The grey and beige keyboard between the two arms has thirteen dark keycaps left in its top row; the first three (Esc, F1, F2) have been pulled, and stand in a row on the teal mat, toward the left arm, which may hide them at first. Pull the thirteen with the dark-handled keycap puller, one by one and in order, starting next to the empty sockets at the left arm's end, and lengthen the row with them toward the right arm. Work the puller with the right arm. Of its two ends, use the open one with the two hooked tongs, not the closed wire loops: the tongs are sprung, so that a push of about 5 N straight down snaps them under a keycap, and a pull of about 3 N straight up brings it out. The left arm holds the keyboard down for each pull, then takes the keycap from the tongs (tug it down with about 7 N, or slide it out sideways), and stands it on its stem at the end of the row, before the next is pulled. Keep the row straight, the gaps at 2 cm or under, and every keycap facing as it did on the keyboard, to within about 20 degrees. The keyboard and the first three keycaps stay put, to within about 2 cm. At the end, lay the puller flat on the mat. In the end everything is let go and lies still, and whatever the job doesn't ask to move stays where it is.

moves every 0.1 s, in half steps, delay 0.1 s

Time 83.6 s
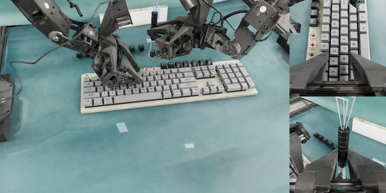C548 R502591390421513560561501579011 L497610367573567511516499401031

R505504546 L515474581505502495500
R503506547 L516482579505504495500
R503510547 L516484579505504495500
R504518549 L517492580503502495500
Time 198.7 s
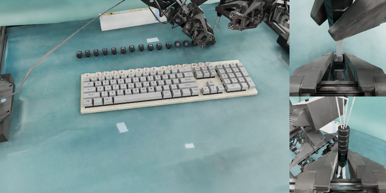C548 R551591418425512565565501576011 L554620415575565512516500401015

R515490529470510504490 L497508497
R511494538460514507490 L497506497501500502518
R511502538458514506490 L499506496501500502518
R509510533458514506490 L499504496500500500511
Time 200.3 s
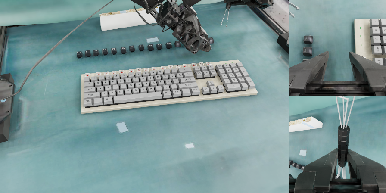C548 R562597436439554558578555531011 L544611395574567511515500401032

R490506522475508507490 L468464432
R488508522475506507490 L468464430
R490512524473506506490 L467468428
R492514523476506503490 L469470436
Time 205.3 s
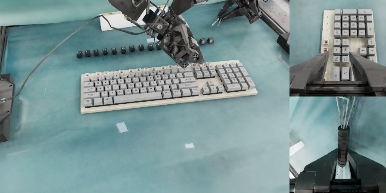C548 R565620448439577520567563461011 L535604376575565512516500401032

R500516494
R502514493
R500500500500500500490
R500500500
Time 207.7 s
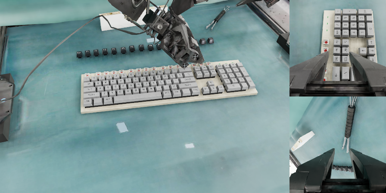C548 R573604447439576521566564461023 L535604376575565512516500401032

R499502496
hold
hold
hold
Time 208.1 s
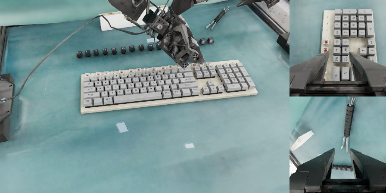C548 R573605446439576521566564461023 L535604376575565512516500401032

hold
hold
hold
hold
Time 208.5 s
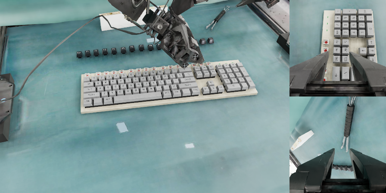C548 R573605446439576521566564461023 L535604376575565512516500401032

hold
hold
hold
hold
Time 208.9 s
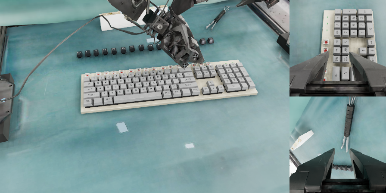C548 R573605446439576521566564461023 L535604376575565512516500401032

hold
hold
hold
hold
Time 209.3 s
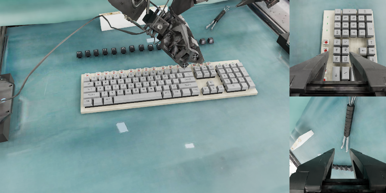C548 R573605446439576521566564461023 L535604376575565512516500401032

done
